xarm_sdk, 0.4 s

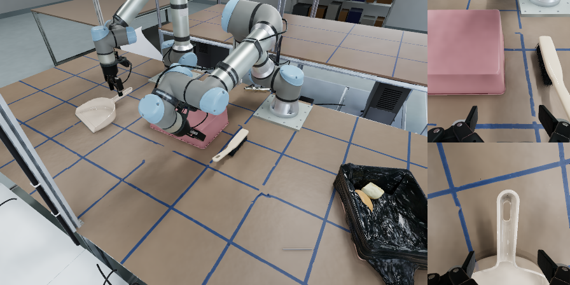R 433 -405 95, 0 0 -100, 24 97 0, 87. L 538 166 126, -63 -1 -78, -1 100 0, 87. Camera 1158 643 763, -64 -40 -65, -53 85 0
right.set_servo_cartesian([433.2, -404.8, 94.7, 179.7, 0.2, 166.4])
right.set_gripper_position(847)
left.set_servo_cartesian([537.8, 165.7, 126.1, 180.0, -39.2, -179.5])
left.set_gripper_position(847)

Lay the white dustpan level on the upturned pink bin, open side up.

right.set_servo_cartesian([432.2, -404.0, 63.8, 179.8, 0.0, 166.4])
right.set_gripper_position(850)
left.set_servo_cartesian([538.0, 165.7, 126.3, 180.0, -39.2, -179.5])
left.set_gripper_position(850)
